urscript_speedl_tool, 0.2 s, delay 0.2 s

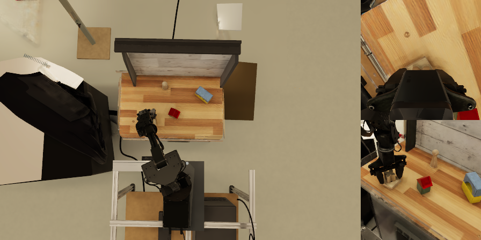R -109 1261 127, -1 100 1, 44 -1 90, 41. Camera 1287, 0 99 11, 100 0 0

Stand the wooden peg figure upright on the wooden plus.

speedl(in_tool([-0.005, 0.008, -0.106, 0.04, -0.03, 0.01]), a=5)
rq_move(43)
